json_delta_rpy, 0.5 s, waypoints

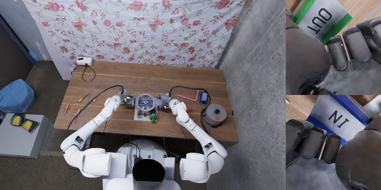R 533 -120 92, -1 0 -100, -100 1 1, 77, tips -70 -121 229, -69 -217 230, -21 -142 134, -1 -145 130, 17 -145 120. L 535 163 95, -1 22 -98, 100 -2 -1, 78, tips -88 124 216, -90 221 214, -35 150 115, -15 151 116, 7 157 113. Camera -93 26 1264, 51 0 -86, 5 -100 2

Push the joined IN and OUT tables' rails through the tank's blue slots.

{"right": {"position": {"x": 0.0, "y": 2.9, "z": -0.2}, "rotation": {"roll": 0.5, "pitch": 0.0, "yaw": 0.0}, "grip": 0.37, "thumb": {"thumb_x": 0.1, "thumb_y": 0.2, "thumb_z": 0.0}, "index": {"index_x": 0.0, "index_y": 0.1, "index_z": 0.0}, "ring": {"ring_x": 0.0, "ring_y": -0.1, "ring_z": -0.1}}, "left": {"position": {"x": 0.0, "y": -13.3, "z": 0.8}, "rotation": {"roll": -0.2, "pitch": 0.0, "yaw": -0.2}, "grip": 0.37, "thumb": {"thumb_x": -0.3, "thumb_y": -0.2, "thumb_z": -0.1}, "index": {"index_x": 0.1, "index_y": -0.1, "index_z": 0.0}}}
